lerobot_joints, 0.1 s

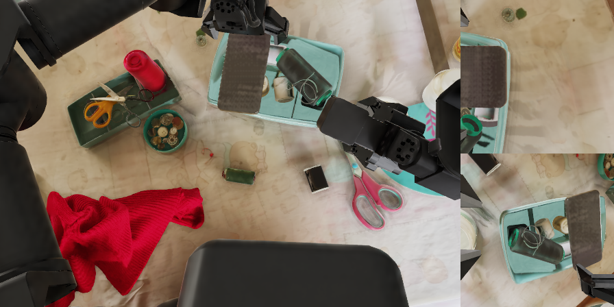R joints -86 -59 90 -145 -102 60 -42, 310 -94 143, 41 32 -85, 88 -39 28, 47. L joints -89 31 -99 -80 164 44 73, 467 97 101, 0 0 -100, -8 -100 0, 101. Camera 138 -2 864, 15 14 -98, 8 -99 -13
{"right_j1.pos": -86.0, "right_j2.pos": -59.0, "right_j3.pos": 90.4, "right_j4.pos": -144.7, "right_j5.pos": -102.5, "right_j6.pos": 60.3, "right_j7.pos": -41.9, "right_grip.pos": 44, "left_j1.pos": -89.2, "left_j2.pos": 30.8, "left_j3.pos": -99.4, "left_j4.pos": -79.5, "left_j5.pos": 164.4, "left_j6.pos": 43.5, "left_j7.pos": 72.6, "left_grip.pos": 95}

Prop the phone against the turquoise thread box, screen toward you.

{"right_j1.pos": -86.0, "right_j2.pos": -59.0, "right_j3.pos": 90.4, "right_j4.pos": -144.7, "right_j5.pos": -102.5, "right_j6.pos": 60.3, "right_j7.pos": -41.9, "right_grip.pos": 43, "left_j1.pos": -87.6, "left_j2.pos": 28.6, "left_j3.pos": -100.0, "left_j4.pos": -74.8, "left_j5.pos": 162.0, "left_j6.pos": 46.0, "left_j7.pos": 69.7, "left_grip.pos": 90}
